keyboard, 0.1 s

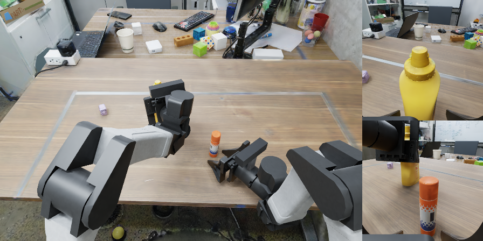R 107 618 417, -61 8 79, 79 1 61, 60. L -62 546 554, -30 25 92, 95 -2 32, 74. Camera 638, -1 73 68, 100 1 0

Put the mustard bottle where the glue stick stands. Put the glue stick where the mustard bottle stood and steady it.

R> a2 f1 w3 x1 L> a2 w6
